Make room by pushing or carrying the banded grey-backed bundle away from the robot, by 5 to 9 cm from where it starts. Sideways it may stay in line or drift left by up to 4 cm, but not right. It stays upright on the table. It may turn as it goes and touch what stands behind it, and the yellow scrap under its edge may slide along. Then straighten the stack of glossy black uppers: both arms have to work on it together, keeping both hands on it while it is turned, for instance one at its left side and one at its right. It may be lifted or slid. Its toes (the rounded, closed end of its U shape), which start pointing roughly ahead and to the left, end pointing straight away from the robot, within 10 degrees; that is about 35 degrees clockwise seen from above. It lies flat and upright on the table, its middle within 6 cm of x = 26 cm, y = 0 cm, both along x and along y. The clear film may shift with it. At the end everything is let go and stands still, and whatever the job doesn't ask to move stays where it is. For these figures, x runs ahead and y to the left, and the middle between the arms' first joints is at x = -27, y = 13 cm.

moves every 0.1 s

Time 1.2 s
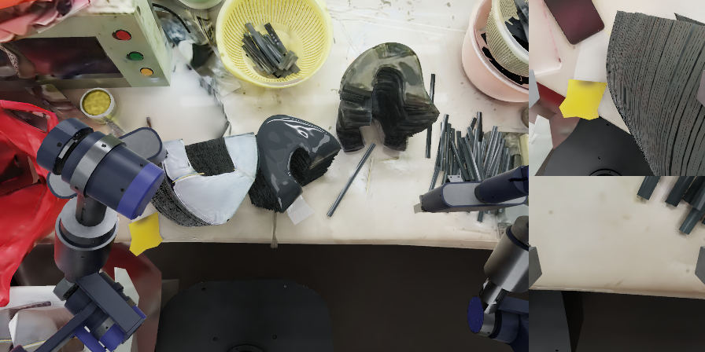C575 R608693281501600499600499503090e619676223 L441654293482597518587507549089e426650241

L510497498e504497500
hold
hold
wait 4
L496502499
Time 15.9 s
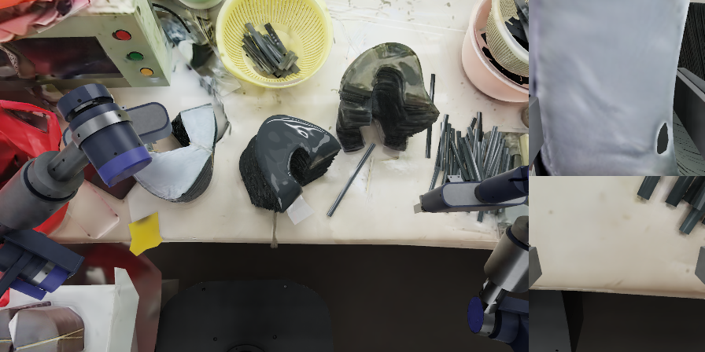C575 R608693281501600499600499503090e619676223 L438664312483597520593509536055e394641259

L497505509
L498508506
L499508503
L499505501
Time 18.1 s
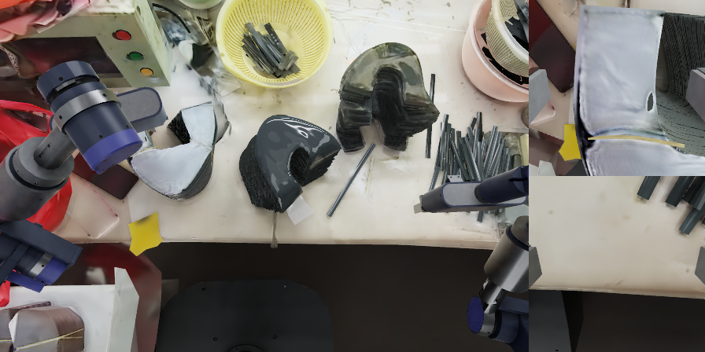C575 R608693281501600499600499503090e619676223 L438656313483596521593509536076e395635262

L501487499
L501487499
L501493500
hold
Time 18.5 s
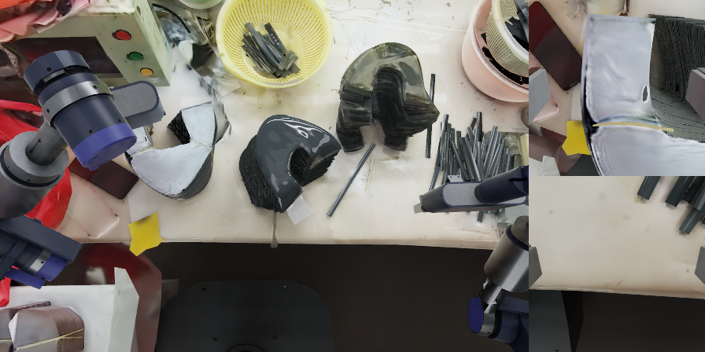C575 R608693281501600499600499503090e619676223 L438651313483596521593508536076e396633263

hold
hold
L505499500501500499500e501499500
L519495499503500498500e504493503
L536491498506500497500e508484505
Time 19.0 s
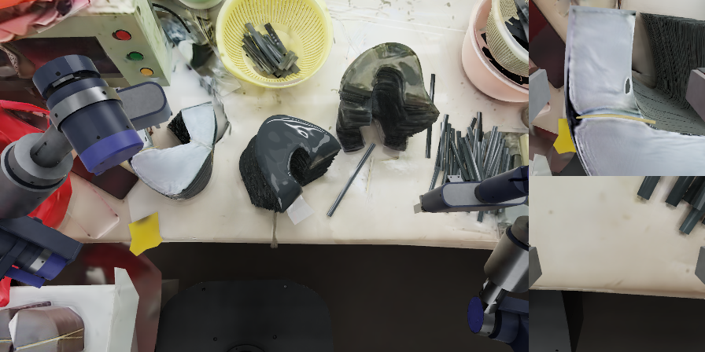C575 R608693281501600499600499503090e619676223 L444650313485596524593505537076e398630264

L550489495507501496500e512477507
L559490490507501495500e514472508
L562492484507500495500e516468508
L560496478506499495500e517466506
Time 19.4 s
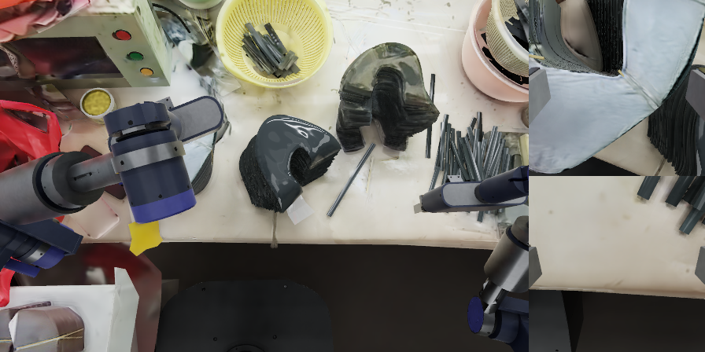C575 R608693281501600499600499503090e619676223 L470647308492594533592494539076e404618267

L555502475504498495500e516466505
L547507474502497496500e516468503
L537510475501496497500e514471501
L527511479501496497500e511475501
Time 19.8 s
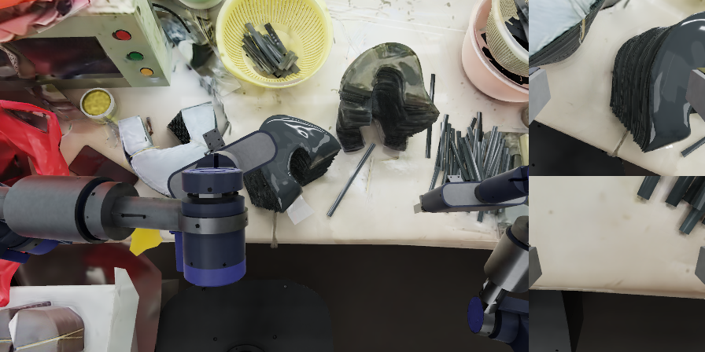C575 R608693281501600499600499503090e619676223 L489651297496593536589487544076e410606269

L517510484500496498500e508482500
L508506491e505489500
L503502497e502495500
hold
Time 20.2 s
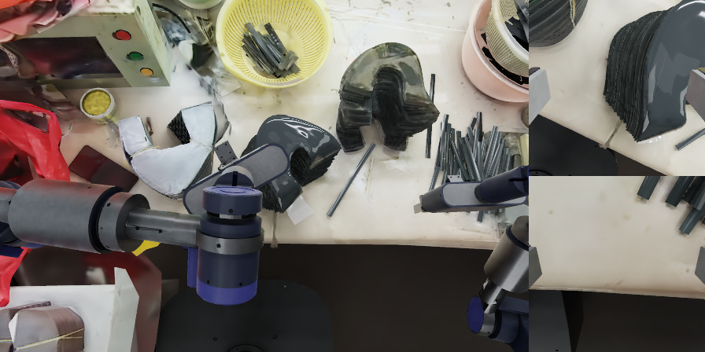C575 R608693281501600499600499503090e619676223 L493653294496593536588486546076e412601269

hold
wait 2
R497500503500497501500e500499502
R489498512501490502500e500497507
R478496523503480504500e500493514
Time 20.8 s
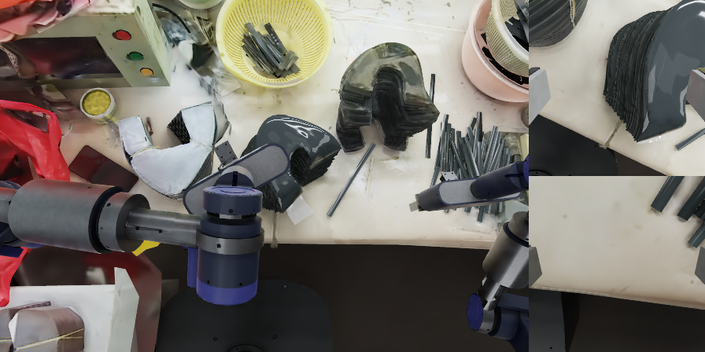C575 R605692283500600499599501510090e618676225 L493653294496593536588486546076e412601269

R468494531505472506500e500490520
R460491536506466507500e501487525
R454489538506462508500e501483529
R450486538507460509500e501481531
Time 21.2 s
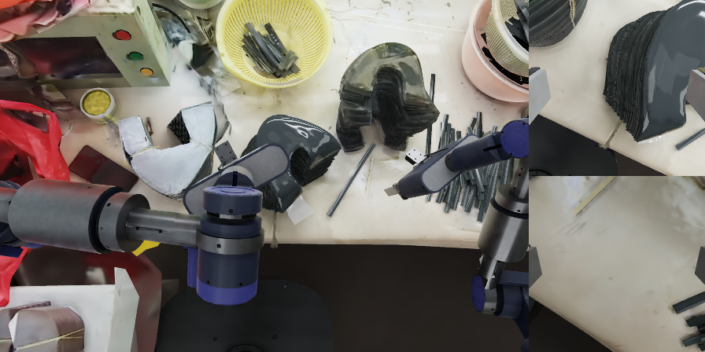C575 R588689297487599504581508559090e618670235 L493653294496593536588486546076e412601269

R449484535508460509500e502479530
R451483530508462510500e503478529
R454481527508466510500e503477528
R460481524507470510500e503477525
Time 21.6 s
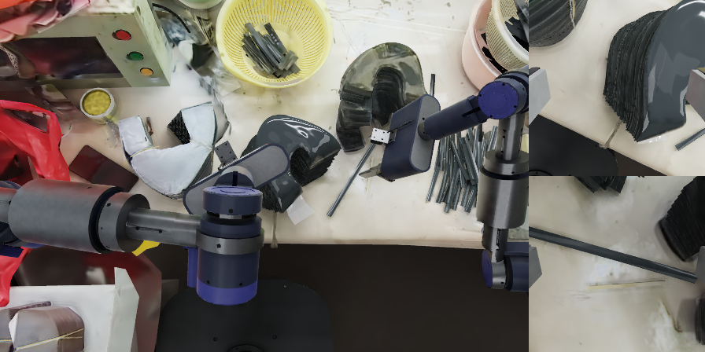C575 R566682310470595503533507594090e619661247 L493653294496593536588486546076e412601269

R467482520507474509500e503479522
R474483516506480507500e503482517
R483487511504487505500e502486512
R491492507503493504500e502493506
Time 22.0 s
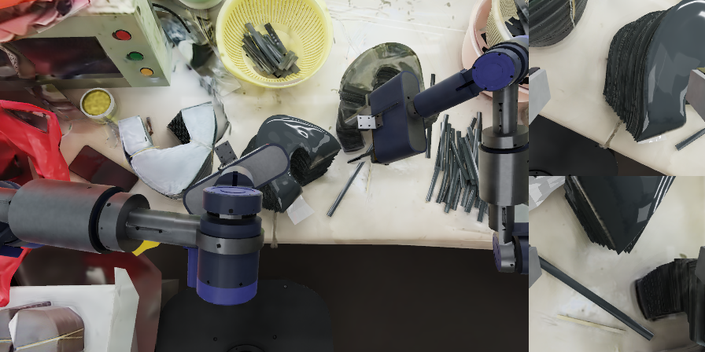C575 R554675317458591500500500600090e620653255 L493653294496593536588486546076e412601269

R497497503501497502500e501498502
hold
hold
hold
hold
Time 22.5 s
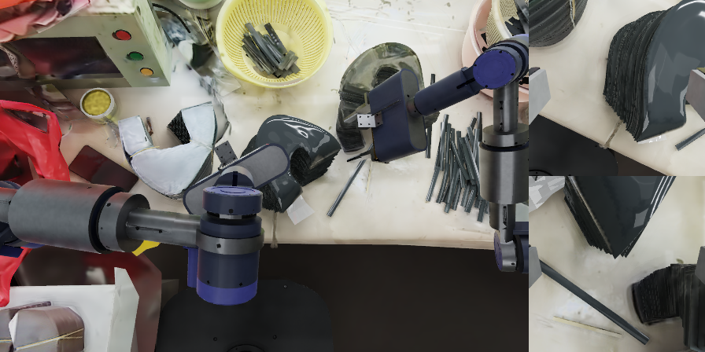C575 R553675318457590499498500600090e620653255 L493653294496593536588486546076e412601269

R500503499500500500460 L500505500500500500460
R499506499500500500460 L501511500500500500460
R499506500500500500471 L501513501500500500460
R500507499500500500488 L501512501500500500460
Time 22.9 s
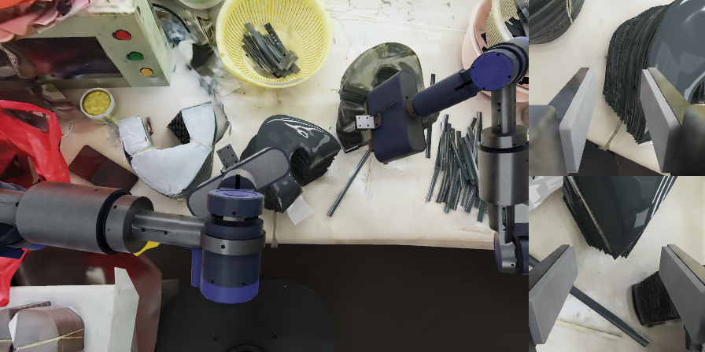C575 R553676318457590499498500600046e620653255 L493657294496593535588486546014e412603269

R500506499500500500495 L501512500500500500475
R499506499 L501513501
R499506499 L501513501
R500507499 L500512501
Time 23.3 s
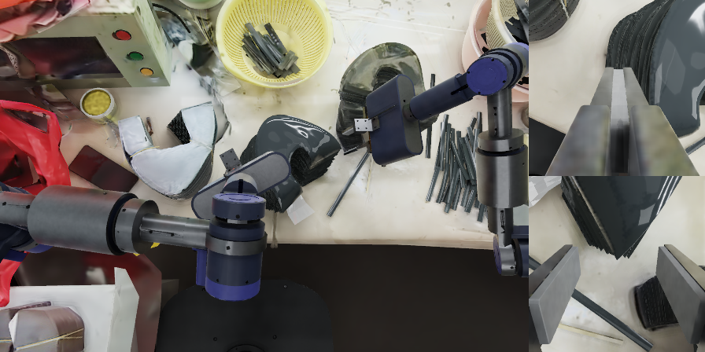C575 R553679317457590499498500600044e621655253 L494662294496593535588486546000e412606268

R499507500 L501512501
R499506500 L501513501
R499506499 L501513501
R499506499 L501512501e501500500
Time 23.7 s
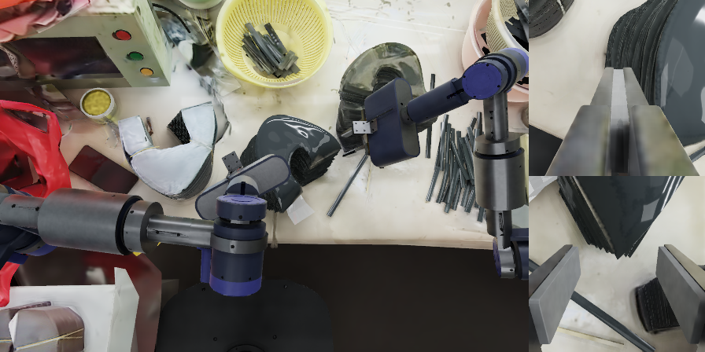C575 R553682317457590499498500600044e621656252 L494668294496593536588486546000e412609268

R499506499 L501512501e501500500
R499507499 L501512501
R498507499 L502512501
R498506499 L502513501
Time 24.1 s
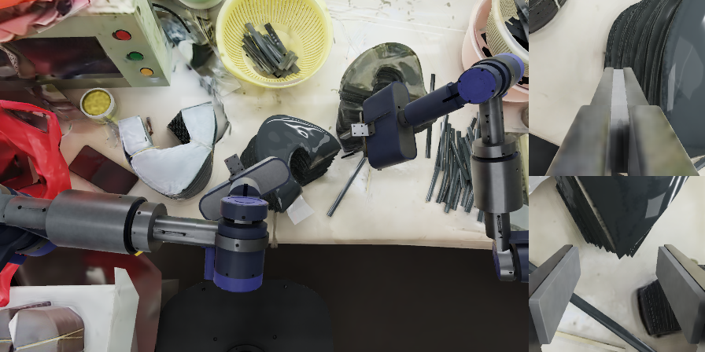C575 R553684317457590500499500600044e621657251 L495673295496593535588486546000e412610267

R498506499 L502512501
R498506499 L502512501
R498506500 L502512501
R497506500 L502512500
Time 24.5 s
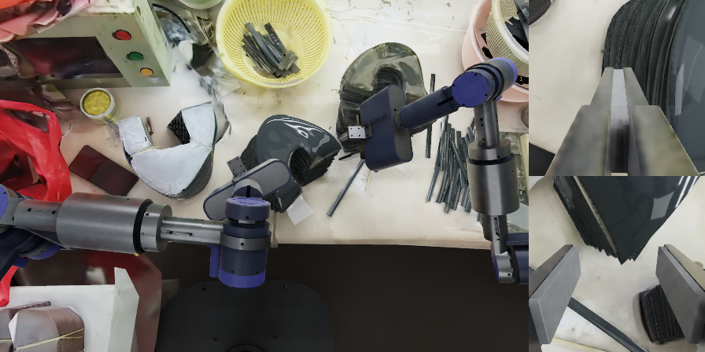C575 R552687316457590500499500600044e621658250 L496678296496593535588486546000e412613267

R497505499 L502512501
R497505499 L503512501
R498503500 L502507501
R498503500 L501506501
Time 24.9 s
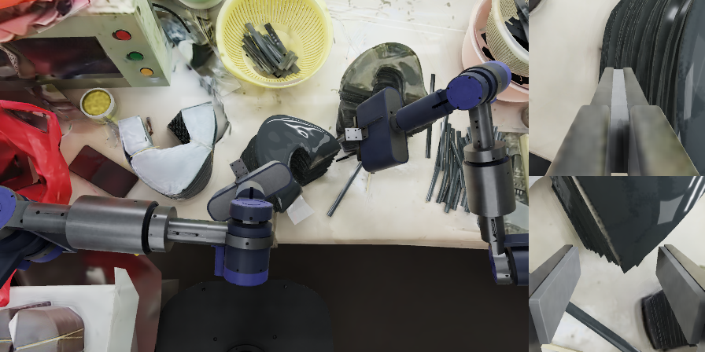C575 R551689316457590500499500600044e621659250 L497682296496593535587486546000e413614266

R497503499 L502508501
R497503499 L502508501e503498499
R497502500 L502507501e504497500
R497502500 L502506501
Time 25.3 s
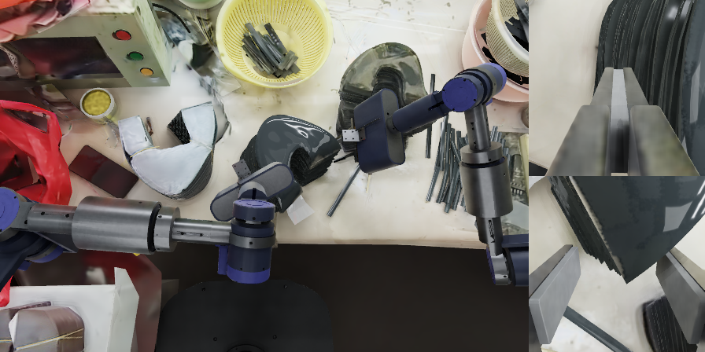C575 R549690316457590500498500600044e620659249 L497685297496593536588486546000e413615266

R497502500 L503505501
R498502500 L502505500
R498501499 L502505500
R498501500 L503504501
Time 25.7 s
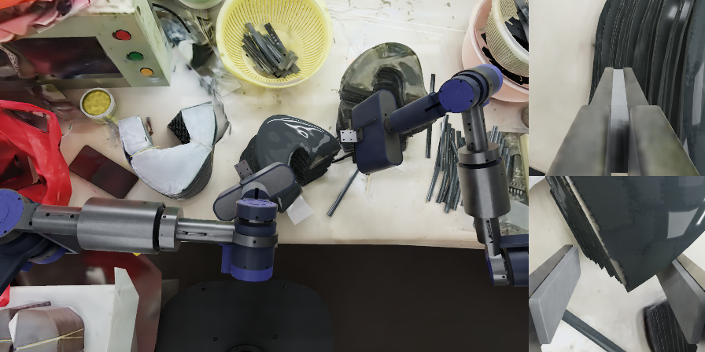C575 R548690316457590500498500600044e619659249 L498687297496593535587486546000e414615265

R498501500 L503504501
R498501500 L502503501
R498501500 L501503501
R498500500 L501503500
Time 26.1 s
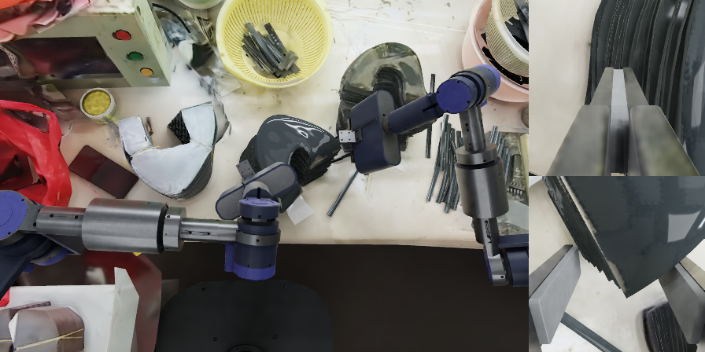C575 R548691316458591500499500600044e619660249 L499689297496593535587486547000e415616265

L501502500
R499500500 L502501500
R498500500 L502501501e504494500
R498501499 L502501501e504494500
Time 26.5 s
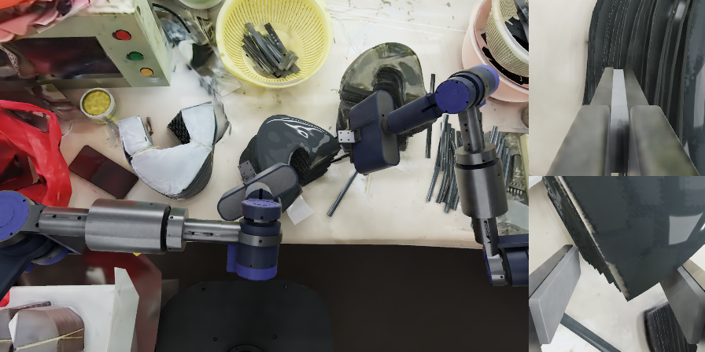C575 R548691316458591500499500600044e619660249 L500690297496593535588486546000e416615265

R498501500 L502501501
L502501501
R499499500 L502501501
R498500499 L502501500
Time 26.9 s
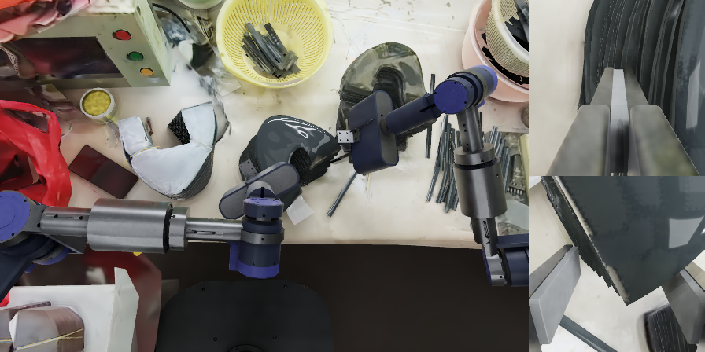C575 R547691316458591500499500600044e618660249 L500690298496593535588486546000e417615264

R498500499 L502501500
L503501501
R498500500 L503502501
L502501500
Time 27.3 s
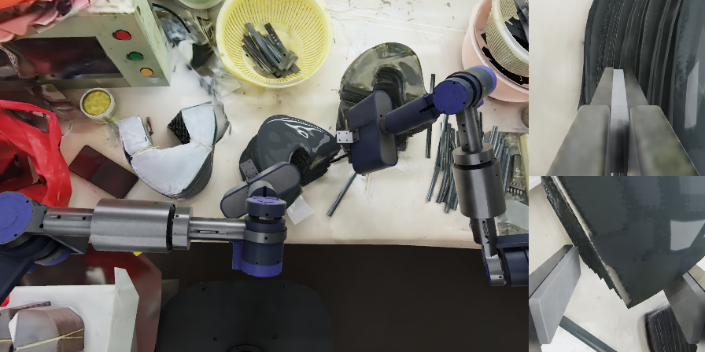C575 R547692316458591500500500600044e618660249 L501690298495594535588487546000e418614264

hold
Le502495500
Le502495500
L502500501
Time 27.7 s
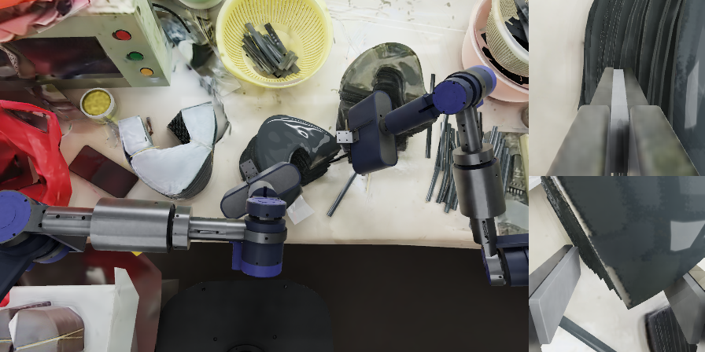C575 R547692316458591500500500600044e618660249 L501690298495593535588487546000e418613264

hold
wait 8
R498500500 L503500500
R497500499 L504500501
R498499497500501500500 L503500502
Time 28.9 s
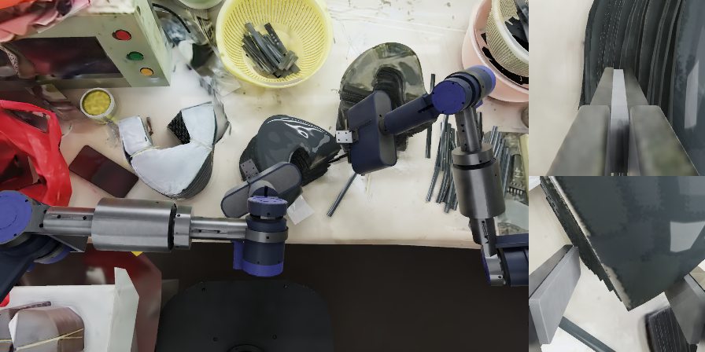C575 R547692316458591500500500600044e618660249 L501690298495594535588488546000e418613264

R500498495500503500500 L502499502500501500500
R500498492500505500500 L502499502500503501500
R501498490501506500500 L501498503500503501500
R501499490501506500500 L501498504499503501500
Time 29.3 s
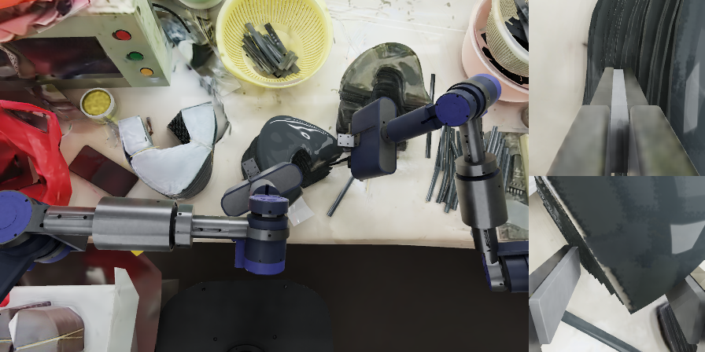C575 R547691313459591505511499599044e620662246 L501690298494594534590490542000e419612264

R500500490500506501500 L501499505499503501500
R500500490500506501500 L501500505500503501500
R500500490500506500500 L502500505500504501500
R499500490500506500500 L502500505500503501500e502492501
